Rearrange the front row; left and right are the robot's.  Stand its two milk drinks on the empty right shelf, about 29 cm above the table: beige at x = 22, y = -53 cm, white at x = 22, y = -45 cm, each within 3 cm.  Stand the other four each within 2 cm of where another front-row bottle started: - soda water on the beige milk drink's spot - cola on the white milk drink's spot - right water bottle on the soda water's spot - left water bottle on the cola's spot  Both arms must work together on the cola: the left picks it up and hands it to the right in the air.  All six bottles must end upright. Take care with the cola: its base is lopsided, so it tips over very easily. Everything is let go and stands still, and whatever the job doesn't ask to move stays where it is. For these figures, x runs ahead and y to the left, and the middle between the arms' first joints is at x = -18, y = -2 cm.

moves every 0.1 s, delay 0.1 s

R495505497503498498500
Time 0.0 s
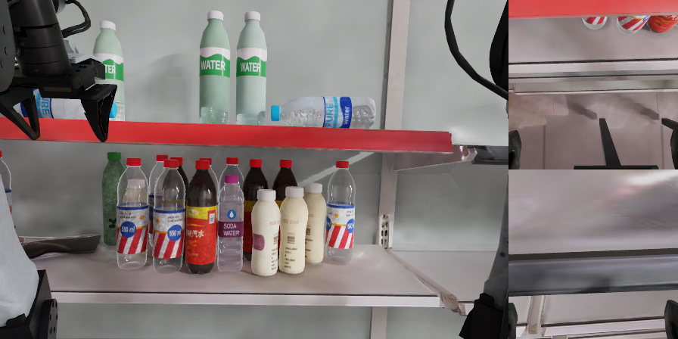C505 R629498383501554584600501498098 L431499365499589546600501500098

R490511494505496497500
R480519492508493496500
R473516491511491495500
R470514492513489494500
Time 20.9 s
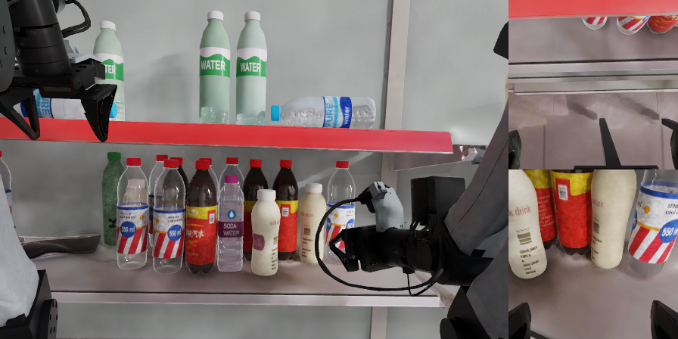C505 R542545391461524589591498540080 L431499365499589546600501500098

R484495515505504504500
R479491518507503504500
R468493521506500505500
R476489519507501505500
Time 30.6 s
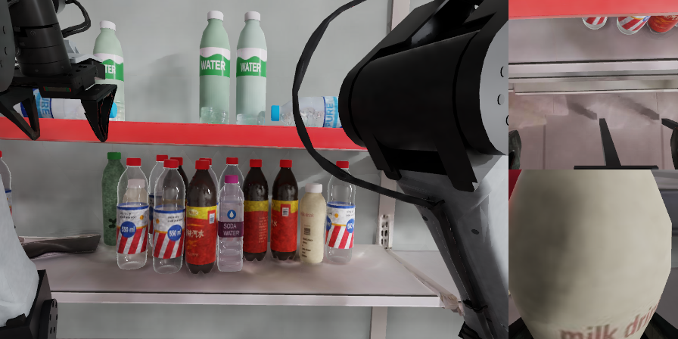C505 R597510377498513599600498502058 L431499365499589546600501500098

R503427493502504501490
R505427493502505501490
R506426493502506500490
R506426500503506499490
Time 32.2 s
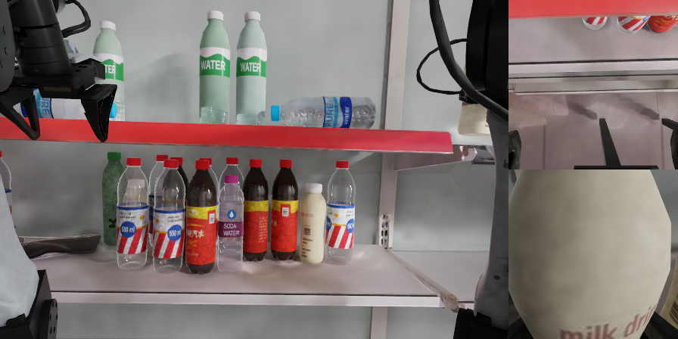C505 R609474408515512598599502485058 L431499365499589546600501500098

R501480502512502490490
R499483497511501491490
R498486496509501493490
R497484496507500494490
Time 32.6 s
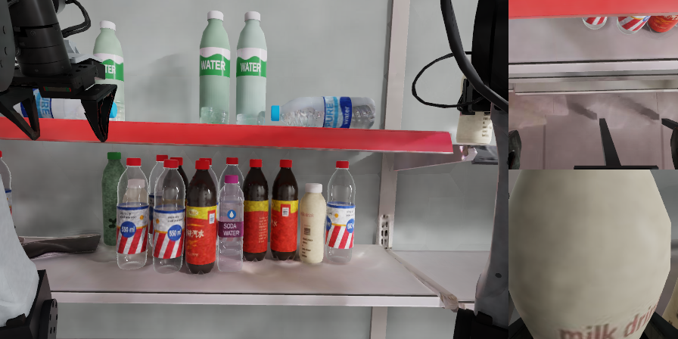C505 R611478410517511598598501483058 L431499365499589546600501500098

R497489496504500496490
R497489496503500497490
R497493496502500498490
R498496497
R498499497501500499490
R498502497500500500490
R499504498499500501490
R499502498499500501523
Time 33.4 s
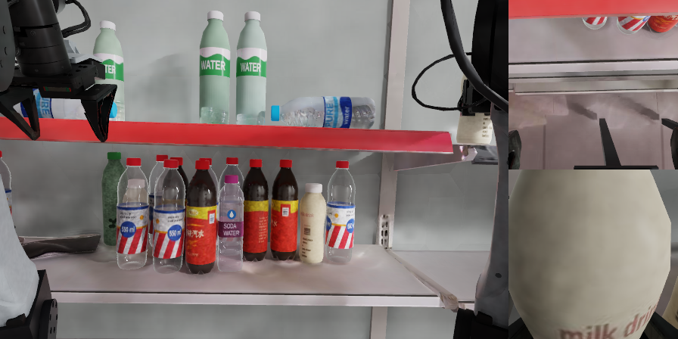C505 R611478410517510598598500482058 L431499365499589546600501500098

R499501499499500500523
R499501499499500500520
hold
hold
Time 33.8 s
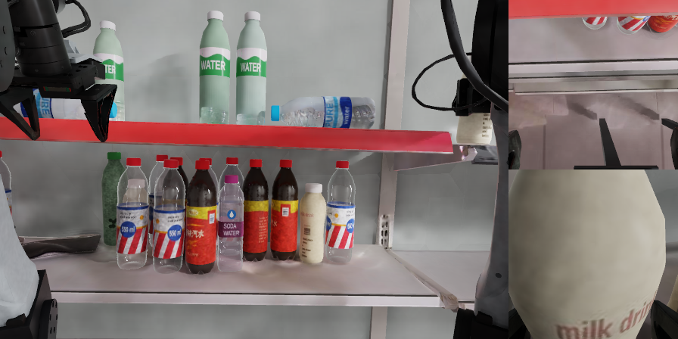C505 R611478410518510598598500482080 L431499365499589546600501500098

R499500498
R499500498
R499500499
R499499499
R499499499
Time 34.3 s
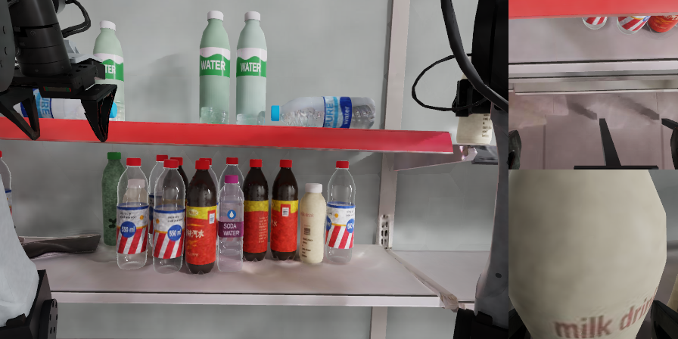C505 R611479410518510598598501482080 L431499365499589546600501500098

R499499499
R499499499
R499499499
R499499499
R499498499
R499498499
R499498499
R499497499
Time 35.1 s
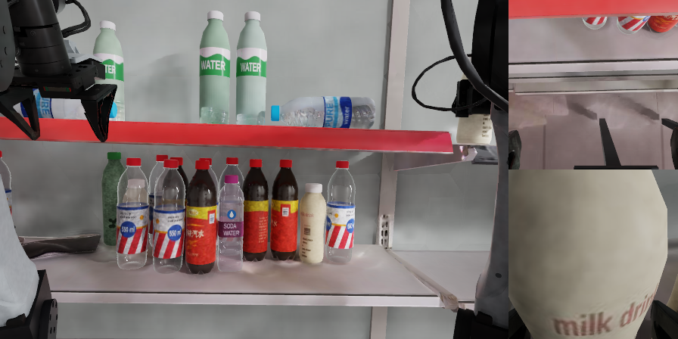C505 R611479410518511598598501482080 L431499365499589546600501500098

R499497499
R497500489500499500500
R496503478498499500500
R493503464
R490503455497498500500
R490503464497497500500
R489506465497495501500
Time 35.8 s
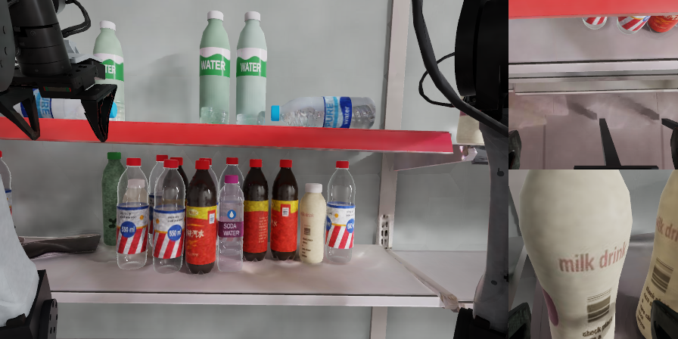C505 R610478400520512597598501480080 L431499365499589546600501500098

R489512463497493502500
R489514457496492503500
R483518458497490501500
R477524462498487500500
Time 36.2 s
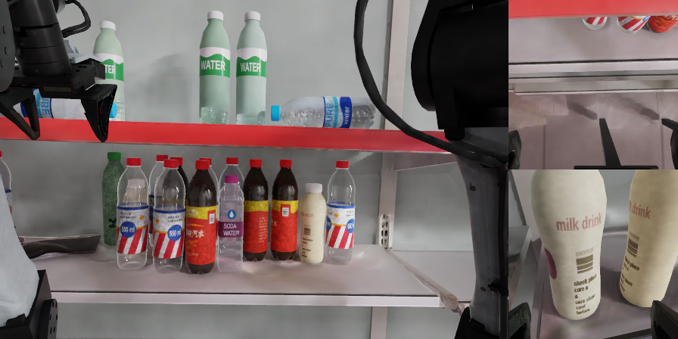C505 R611478388519514597598501481080 L431499365499589546600501500098

R475530468498486501500
R473537481498485499500
R471540492499484497500
R473540498500486496500
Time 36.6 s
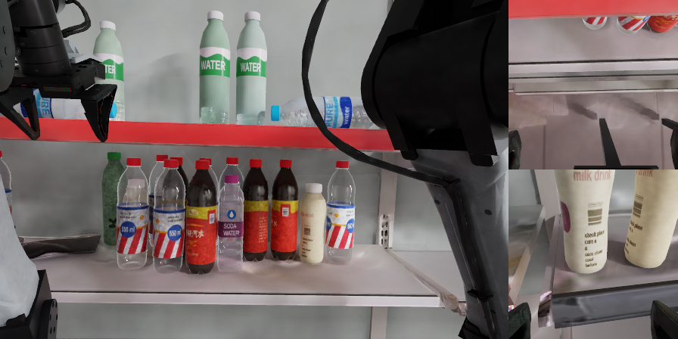C505 R606487378511516598599501489080 L431499365499589546600501500098

R476537501501487496500
R477534503502488495500
R475536504502488494500
R480524503502490495500
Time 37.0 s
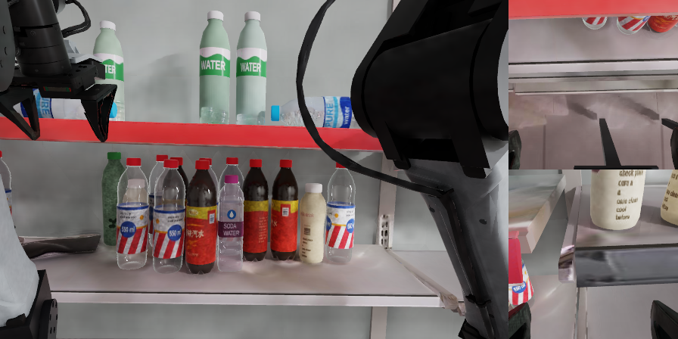C505 R600501378501518598600501499080 L431499365499589546600501500098

R482524502502491495500
R483526502502491495500
R479538503501490496500
R483528502502492497500
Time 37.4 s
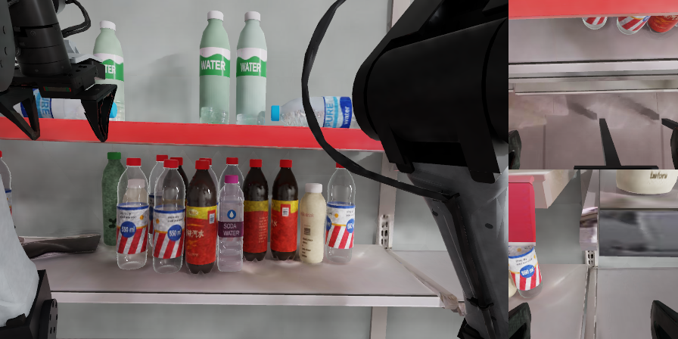C505 R596511379495519598600500505080 L431499365499589546600501500098

R482526503502491497500
R480528504502490496500
R475537505501489497500
R481528502502491498500
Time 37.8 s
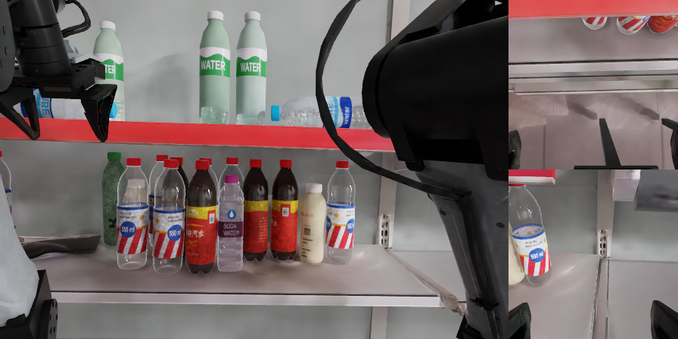C505 R591521381488520597599499512080 L431499365499589546600501500098

R478523504502491498500
R474520507503491497500
R467526508502490498500
R464525509501490499500
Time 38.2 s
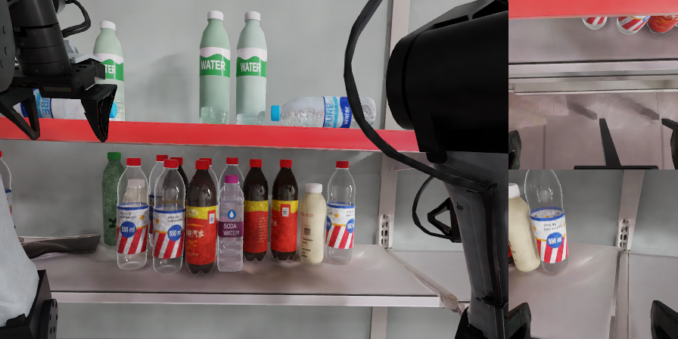C505 R583530382479520596598499521080 L431499365499589546600501500098

R464518510502491499500
R462513512502491499500
R476509508502495500500
R476505508502496501500
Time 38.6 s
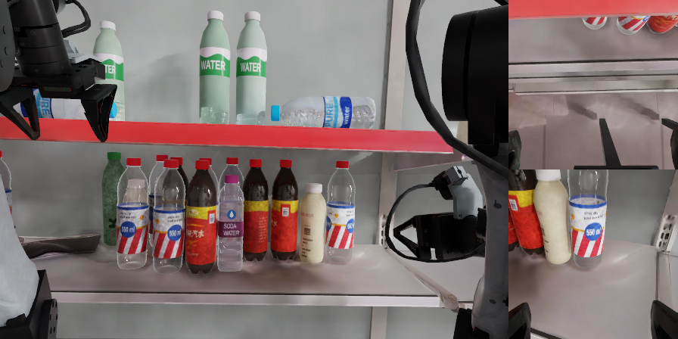C505 R570537386466520592594498535080 L431499365499589546600501500098

R472503510502496501500
R461503512501493501500
R474503508501496502500
R478501509501497502500
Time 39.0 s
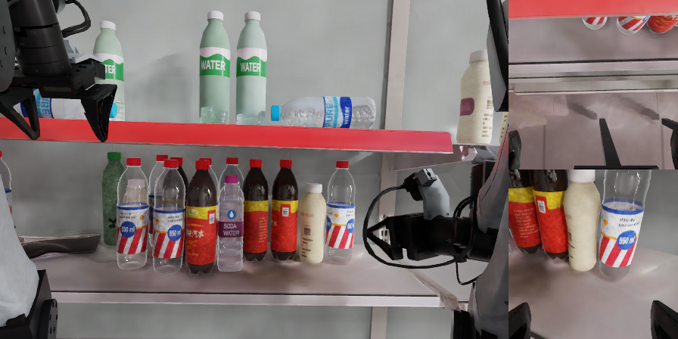C505 R559538389458519589590497544080 L431499365499589546600501500098

R474500511502496502500
R463499514502493502500
R475497510502496501500
R478494512503497501495
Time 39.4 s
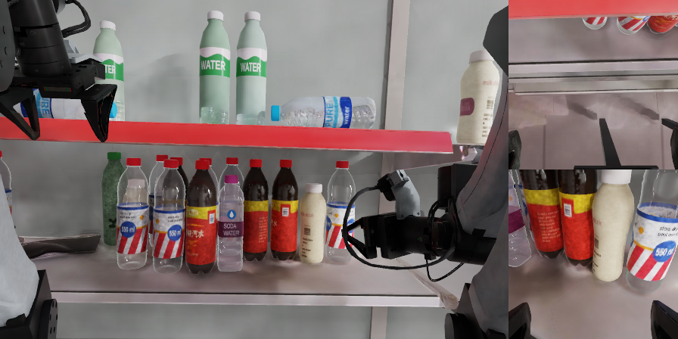C505 R548539393450519584586499551080 L431499365499589546600501500098

R475491515504497501495
R464492518504494501500
R475491514504496501500
R477490515504497501500
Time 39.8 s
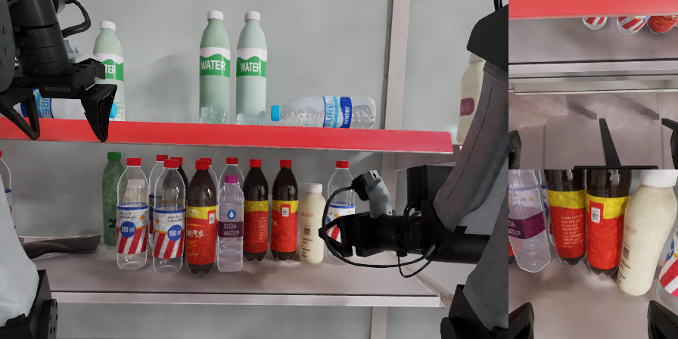C505 R537540396443520580581500558076 L431499365499589546600501500098

R474491515504496502500
R463494517503493502500
R475495512503495502500
R476494513503496502500
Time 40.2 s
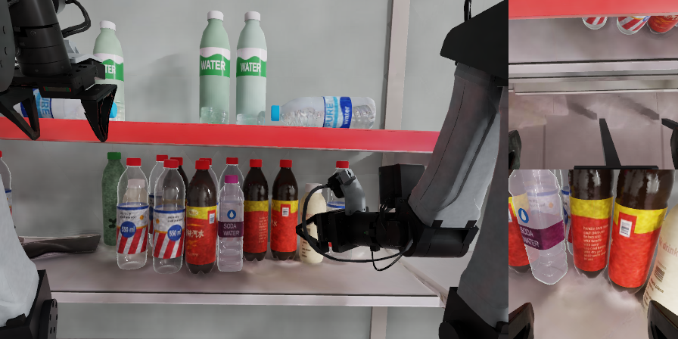C505 R527540400436519575576500565076 L431499365499589546600501500098

R472493514504495502500
R462495516503492502500
R473495512502495502500
R477495511502496502500
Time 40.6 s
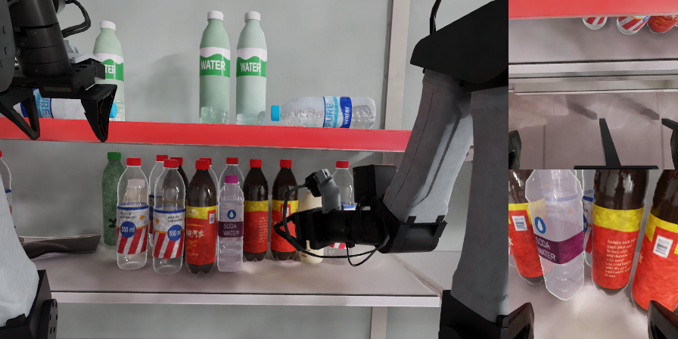C505 R516540404430518569571500571076 L431499365499589546600501500098

R479496509502496502500
R477498510501495502500
R480499508500495501500
R484498507501497501500
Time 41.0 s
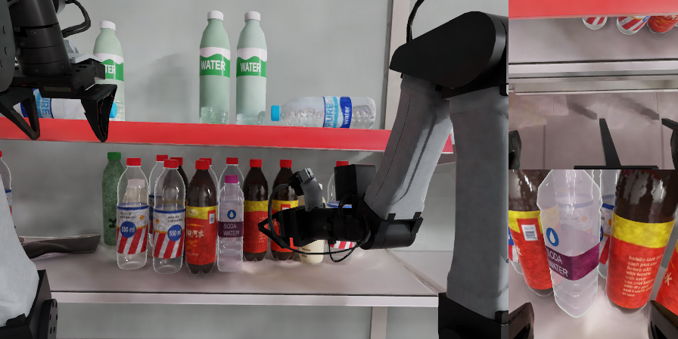C505 R508540406426518565566500575076 L431499365499589546600501500098

R489498504
R490502503499498501500
R492501503
R491500504499498501500
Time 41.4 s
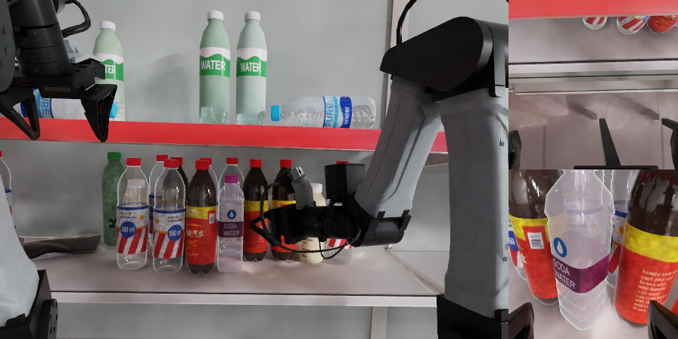C505 R504540408425517563564499577076 L431499365499589546600501500098

R491501503
R492503503498497501500
R493504502498498501500
R495504501
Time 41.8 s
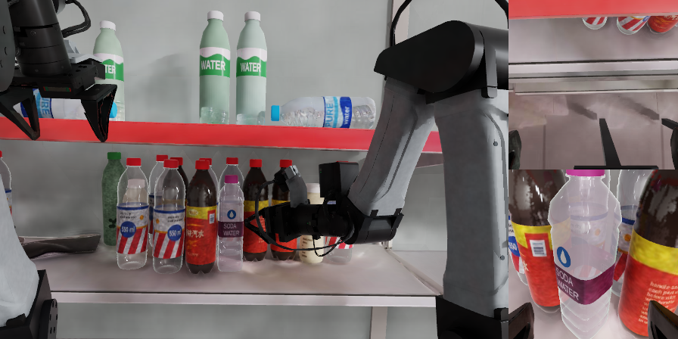C505 R502539409423516562563499578076 L431499365499589546600501500098

R497503500
R498502500
R499502500
R499502500
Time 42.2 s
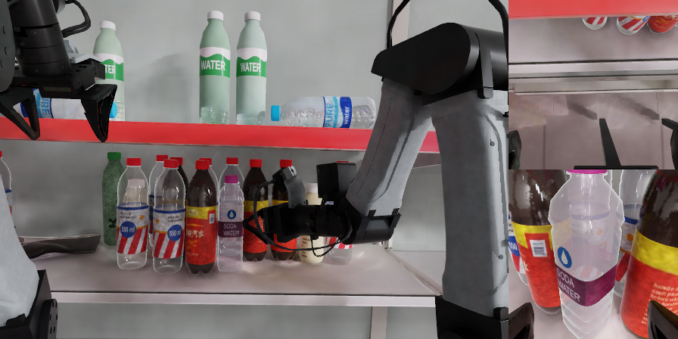C505 R501540409423517561562499578076 L431499365499589546600501500098

R499502500
R499502500
R499502500
R499502500
R499502500
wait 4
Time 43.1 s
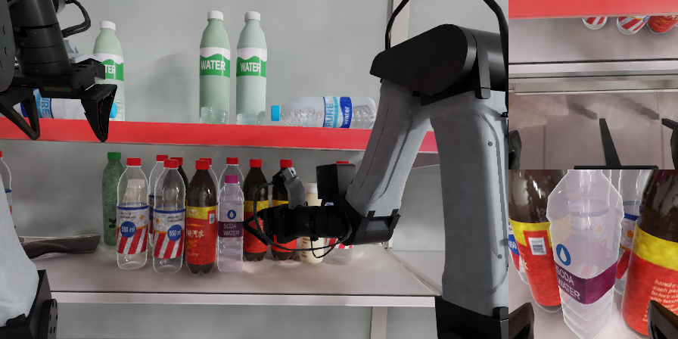C505 R501540409423517561562501578076 L431499365499589546600501500098

R493496504503498501500
R487494508505497502500
R483495512505497503500
R483497512504498503500
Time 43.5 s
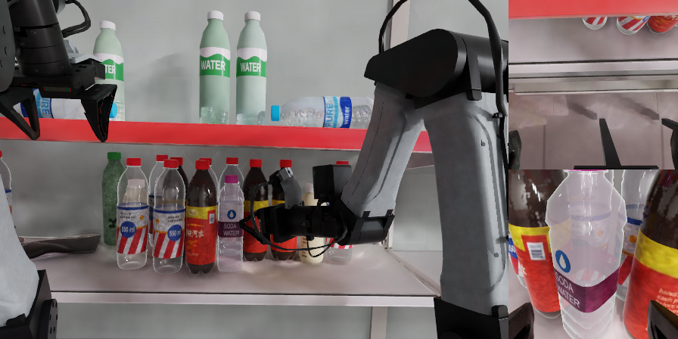C505 R498540411422516560561500579076 L431499365499589546600501500098

R487497510504499503500
R490498508503500502500
R493499507
R494499507501500501500
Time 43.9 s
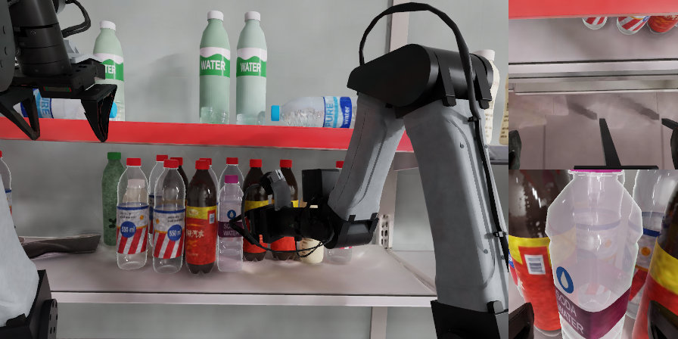C505 R493541414420513558559500581076 L431499365499589546600501500098

R495499507
R496500506
R495503505
R495504505
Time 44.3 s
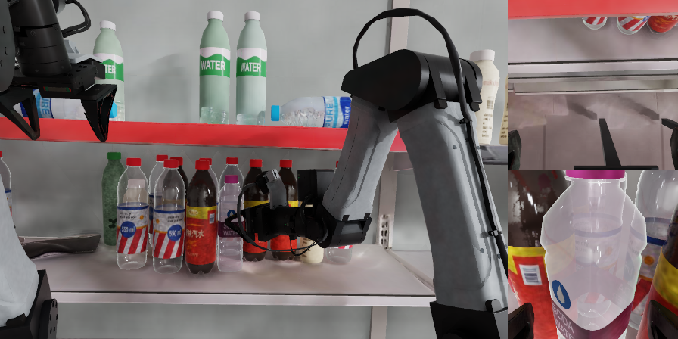C505 R491541415419512558558500581076 L431499365499589546600501500098

R497503504
R500500503
R501499503
R502499502
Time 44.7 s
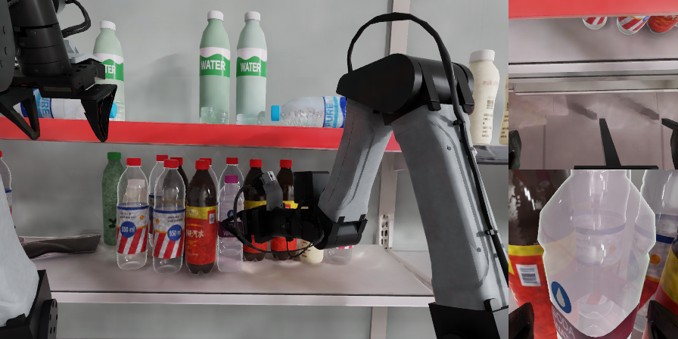C505 R490542416419512557558500581076 L431499365499589546600501500098

R502499502
R502500502
R502500502
R502500502
R501500502
R502499502
R501499501
R501499501
R501499501
R500499502500501501500
R498499502500502501500
R497498503501503502500
R496497504501504502500
R497496505502504502500
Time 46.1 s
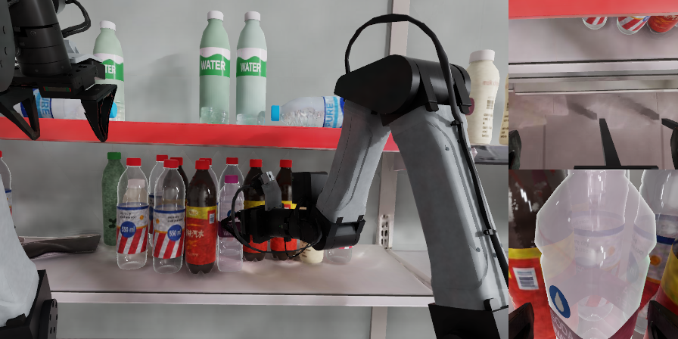C505 R489542417420512559559501581076 L431499365499589546600501500098

R497495505502504502500
R498495505502503501500
R498496505
R498496505
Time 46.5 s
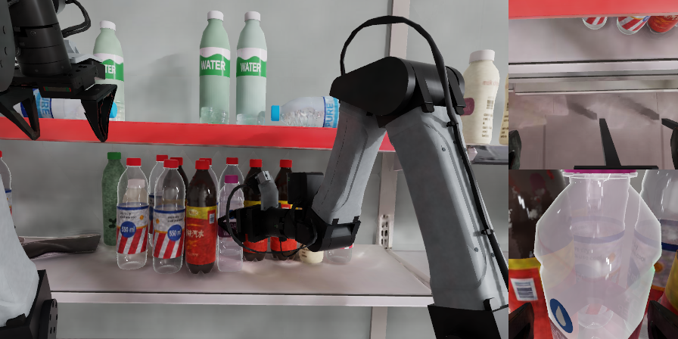C505 R487541417421510560561501579076 L431499365499589546600501500098

R498497505
R499498504
R499500503500501500500
R500503502
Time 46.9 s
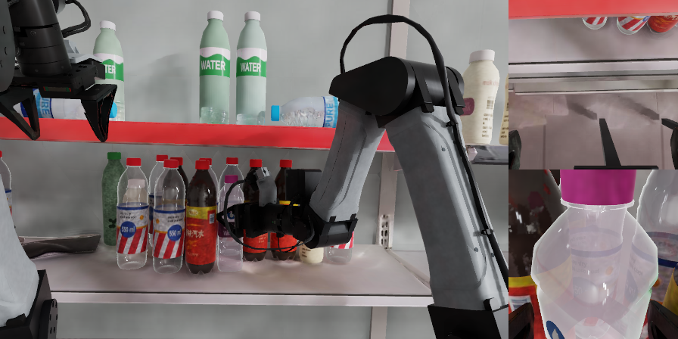C505 R486539419421508561561500579076 L431499365499589546600501500098

R500504501
R500503501
hold
hold
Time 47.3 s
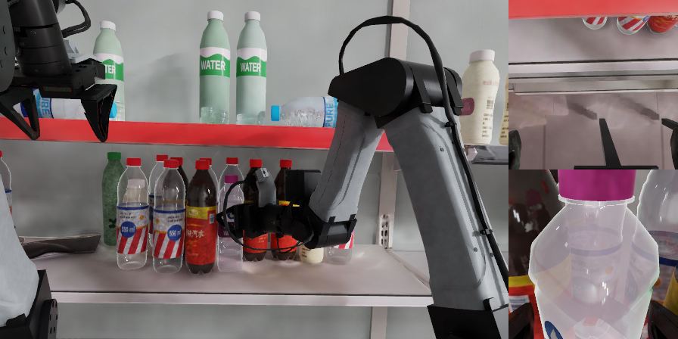C505 R486540419421508561561500579076 L431499365499589546600501500098

R501501502499501500494
R500501502499500500494
R500501502499500500495
R499500502
R500502501
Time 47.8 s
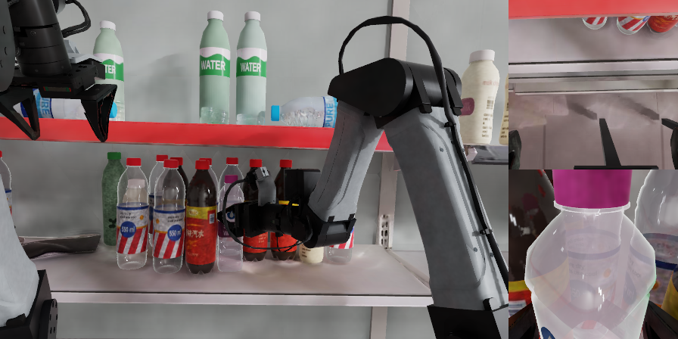C505 R486539420422508562562500579069 L431499365499589546600501500098

R500502501
R500504500
R500504500
R500504499
R500504499
R500504499
R500504499
R500504499
R500504499
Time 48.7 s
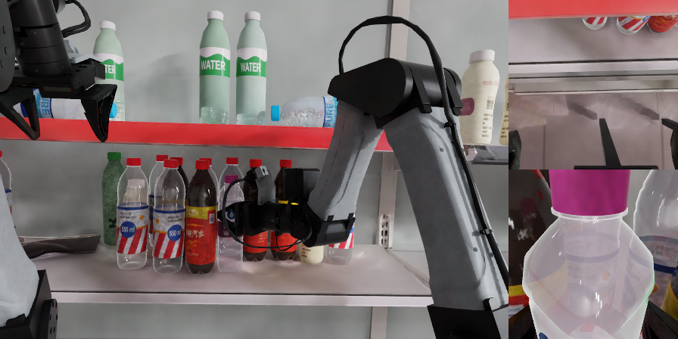C505 R486539420422508562562500579068 L431499365499589546600501500098

R500503500
R500502500
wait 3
R501501500500500500494
R501500500501500500494
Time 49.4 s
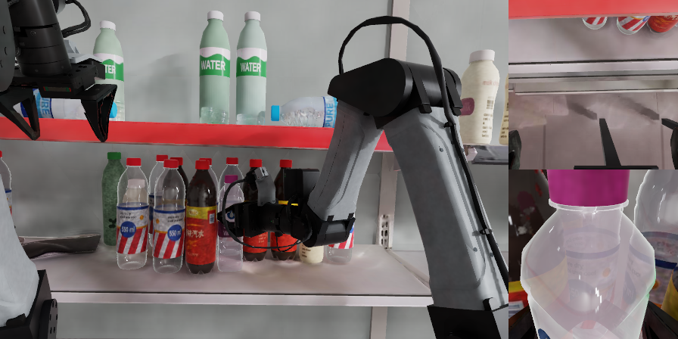C505 R486539420422509562562501579068 L431499365499589546600501500098

R501500500501500500487
R501500500501500500494
R501500500501500500487
R501500500501500500494
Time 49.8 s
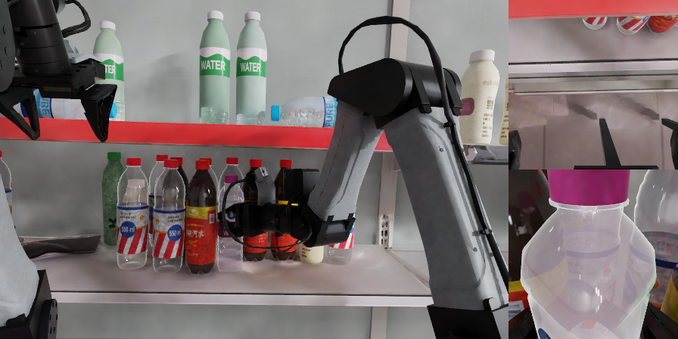C505 R486539420422509562562501579065 L431499365499589546600501500098

R501500500501500500494
R501480501505500502494
R501459501510500504504
R501451500512500505500
R502444498514499506500
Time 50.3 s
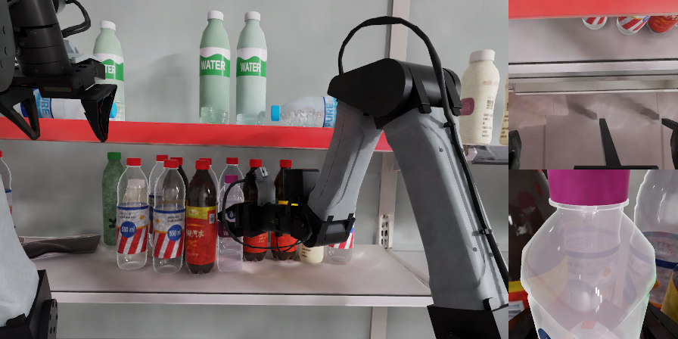C505 R486539420422509562562501579065 L431499365499589546600501500098

R507442494514500506500
R512440490515500506500
R518438482517501507500
R523436479519501508500
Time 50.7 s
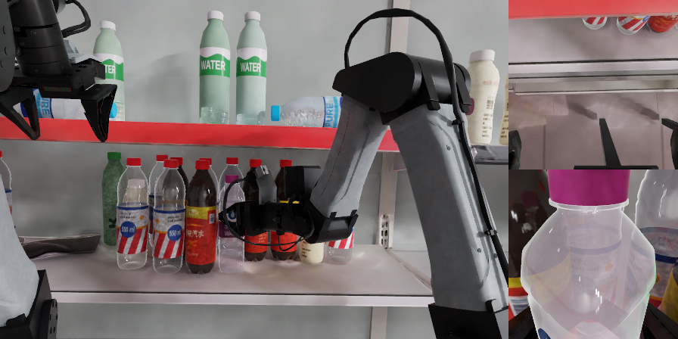C505 R487539418422512561562502578065 L431499365499589546600501500098

R532435479521504508500
R537434481523507509500
R528434487523505509500
R519433492524504509500
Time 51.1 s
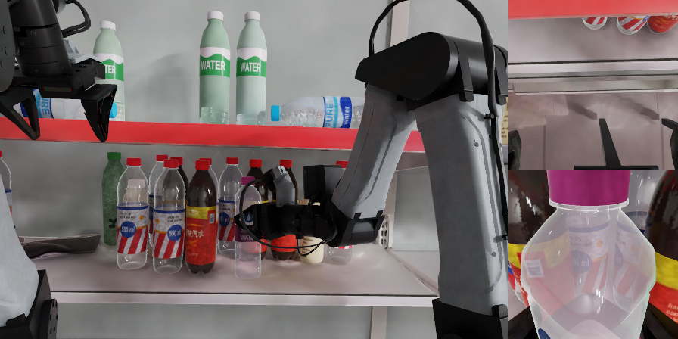C505 R497539412425514565566504575065 L431499365499589546600501500098

R524435494524505508500
R535436491524506507500
R533436493524506507500
R535438497524506506500
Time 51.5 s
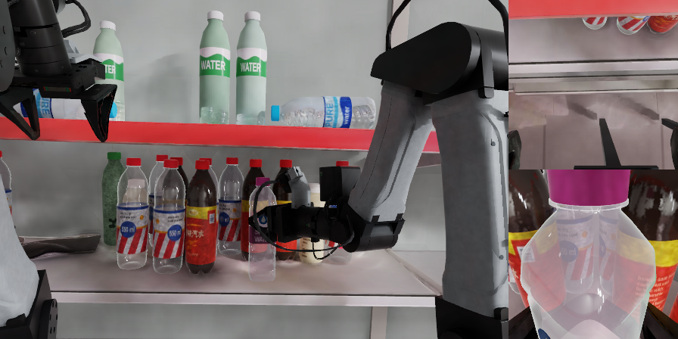C505 R506539409430514570571504571065 L431499365499589546600501500098

R535440499525506505500
R529441497525504505500
R528441508525505504500
R526442519524505504500
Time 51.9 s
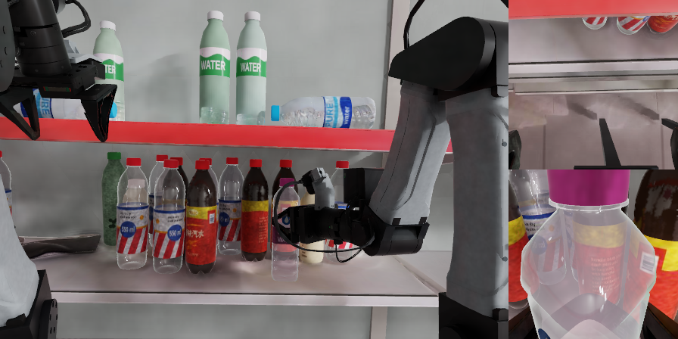C505 R517539410436513576577504564065 L431499365499589546600501500098

R517442516524502503500
R512442519525502503500
R507441520525502503500
R505443519525502503500
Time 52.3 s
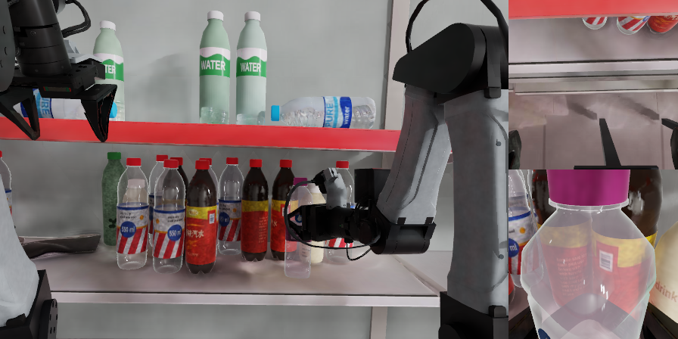C505 R524539415441512580580504559065 L431499365499589546600501500098

R505446518525502503500
R506454512523502503500
R505462507521502502500
R505470504516502502500
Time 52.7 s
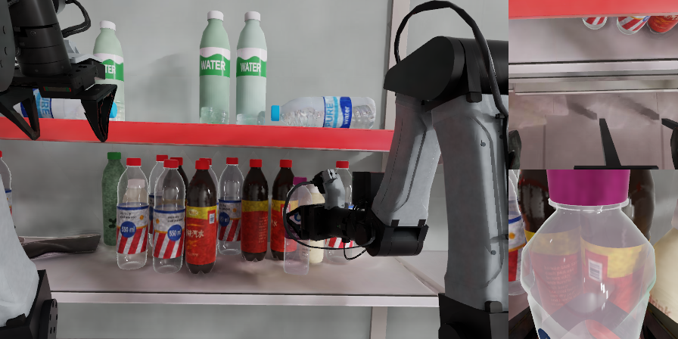C505 R524539419441509580581502559065 L431499365499589546600501500098

R504476503511502501500
R504482502508502501500
R504486501506501501500
R503489501505501500500
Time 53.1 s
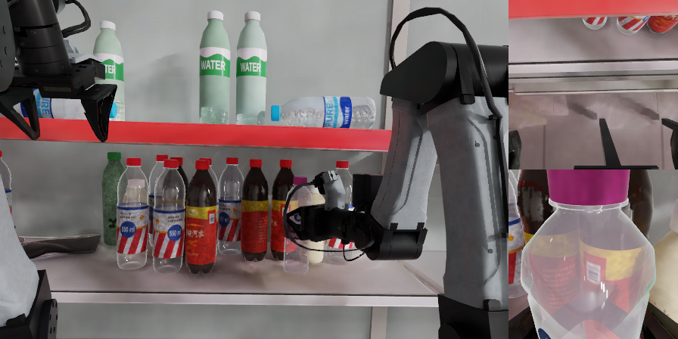C505 R524539419441507581581501559065 L431499365499589546600501500098

R503492500503501500500
R503495500502501500500
R502498499501501500500
R502500499500501500500
R501499499500500500514
R499499499500499500512
